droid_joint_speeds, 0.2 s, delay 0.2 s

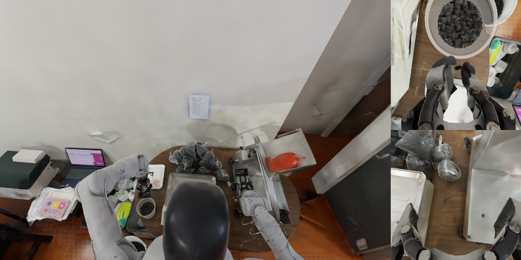R joints -68 -40 80 -135 -50 31 75, 456 -248 278, 80 11 -58, 15 -99 2, 120. L joints -37 -56 67 -81 116 -23 65, 382 318 145, -34 -9 -94, -28 96 1, 8. Camera -42 -8 1214, 69 4 -72, 8 -100 2

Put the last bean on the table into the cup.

[0.00, 0.00, 0.00, 0.00, 0.00, 0.00, 0.00, 0.00, -0.06, 0.26, 0.04, -0.41, -0.17, -0.23, -0.52, 1.00]
